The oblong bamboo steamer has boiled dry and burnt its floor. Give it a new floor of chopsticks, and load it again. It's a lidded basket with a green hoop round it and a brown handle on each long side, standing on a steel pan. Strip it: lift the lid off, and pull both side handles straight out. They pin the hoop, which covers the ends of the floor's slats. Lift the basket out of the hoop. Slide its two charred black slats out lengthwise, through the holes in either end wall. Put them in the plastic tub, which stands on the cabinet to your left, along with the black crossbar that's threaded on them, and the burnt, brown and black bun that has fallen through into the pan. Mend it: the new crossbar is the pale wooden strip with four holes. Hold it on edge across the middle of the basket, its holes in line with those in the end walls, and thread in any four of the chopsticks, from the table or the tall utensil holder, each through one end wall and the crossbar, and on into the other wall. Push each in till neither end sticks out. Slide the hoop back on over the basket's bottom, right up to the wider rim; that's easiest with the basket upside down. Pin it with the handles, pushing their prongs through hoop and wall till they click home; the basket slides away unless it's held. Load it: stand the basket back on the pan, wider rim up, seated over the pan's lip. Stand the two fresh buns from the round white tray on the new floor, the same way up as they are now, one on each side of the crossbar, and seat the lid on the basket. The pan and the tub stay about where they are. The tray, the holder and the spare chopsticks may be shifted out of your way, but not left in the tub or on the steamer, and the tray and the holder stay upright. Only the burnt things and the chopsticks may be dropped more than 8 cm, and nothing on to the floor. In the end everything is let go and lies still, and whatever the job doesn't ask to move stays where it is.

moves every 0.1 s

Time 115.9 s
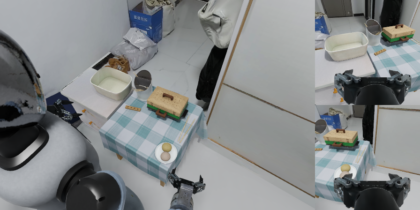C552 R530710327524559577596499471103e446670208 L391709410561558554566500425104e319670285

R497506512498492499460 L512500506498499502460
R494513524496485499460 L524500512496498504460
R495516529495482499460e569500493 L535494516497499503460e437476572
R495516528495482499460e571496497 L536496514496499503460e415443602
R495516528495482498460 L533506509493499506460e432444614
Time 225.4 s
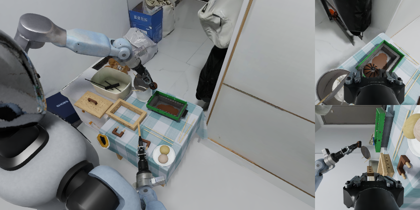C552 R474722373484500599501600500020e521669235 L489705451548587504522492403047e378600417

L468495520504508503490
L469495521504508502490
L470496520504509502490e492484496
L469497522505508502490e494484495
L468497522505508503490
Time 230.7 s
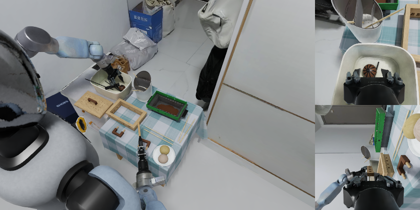C552 R474722373484500599501600500020e521669235 L435734479536593499465513407062e366613419

L500462498
L500463495
L502465489501503501500
L504467485501505501500e482482494
L509473478501507501500e485485494
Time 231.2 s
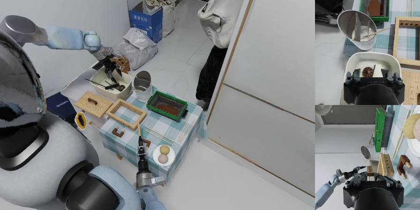C552 R474722373484500599501600500020e521669235 L435719475535594499461513409062e359602416

L514478474501507501500
L517484469502509503500
L516489468502510503500
L516492467502511503500
L514493468502511503500
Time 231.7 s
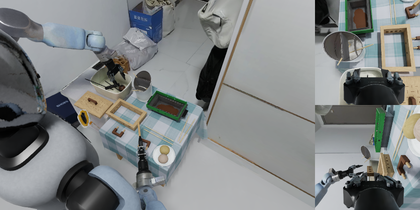C552 R474722373484500599501600500020e521669235 L442712459530595496445514418062e359594414

L515494467502510503500e502495499
L514495468502510504500e502497499
L517495465501510503500
L516497466502510503500
L515497467502510502500
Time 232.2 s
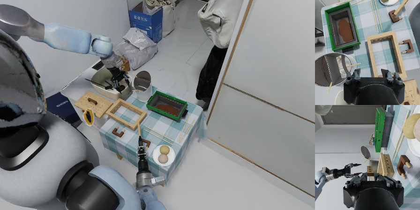C552 R474722373484500599501600500020e521669235 L449710443523597495431512429062e362591414

L514498466502510503500
L514499467502510503500
L515499466502511503500e512499501
L514500467502510503500e512500501
L515502464501510503500
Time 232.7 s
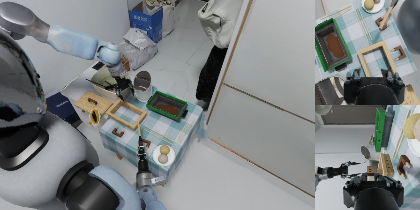C552 R474722373484500599501600500020e521669235 L455710428517598495420511441062e368589413

L513502465502510503500
L513502466502510503500
L513500467502510503500
L514500468502510503500e520501499
L513500467502510503500e520502499
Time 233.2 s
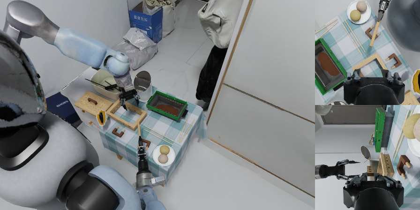C552 R474722373484500599501600500020e521669235 L462711410509599496409507458062e380587412

L514502464501510503500
L513502465501510503500
L513502467502510503500
L511502470502509503500
L509501473501507503500e519506498
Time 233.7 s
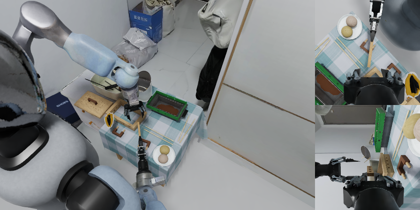C552 R474722373484500599501600500020e521669235 L469712394503600498404502474062e393586410

L507501479501506502500e513508500
L506501487500504500500
L504500489500503501500
L504500490501503501500
L506500490
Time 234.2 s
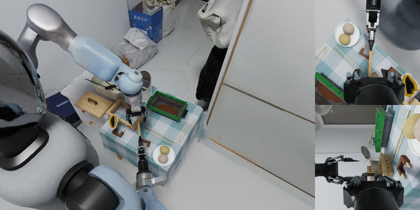C552 R474722373484500599501600500020e521669235 L471712387501600499402501480062e398588409

L504501492501502501500e505507501
L503501492e504508502
L504500492499502500500
L503500495
L503500495501502500500
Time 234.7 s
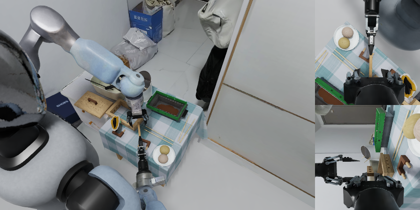C552 R474722373484500599501600500020e521669235 L472713384500600499401500483062e399590410

L503500495
L503500496e502505501
L502500499e500505502
hold
hold
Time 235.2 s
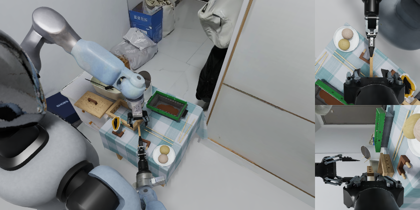C552 R474722373484500599501600500020e521669235 L473713383500600500401500485062e401591410

hold
L499507500500500501467
L498514499500499501467
L498516499500499501476
L498513499500500500493
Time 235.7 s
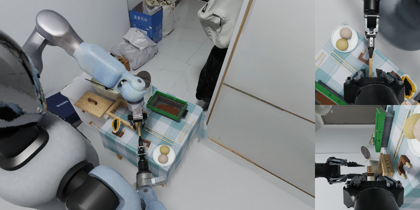C552 R474722373484500599501600500020e521669235 L472717382499600499401499484030e402593410

L500510500e499514505
L499509500e499514505
L500508498
L501506501
L501506501
